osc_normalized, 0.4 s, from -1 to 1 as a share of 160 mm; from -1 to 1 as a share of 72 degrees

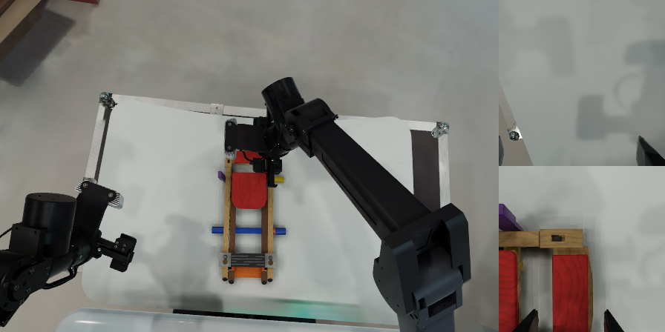R 417 4 47, -2 42 -91, 100 5 0, 43. L 224 271 119, 24 -7 -97, -26 -96 0, 87. Camera 226 3 759, 22 1 -98, 7 -100 0

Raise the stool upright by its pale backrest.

[0.000, 0.000, -0.003, 0.000, 0.000, 0.000, 0.01, 0.000, 0.000, 0.000, 0.000, 0.000, 0.000, -1.00]
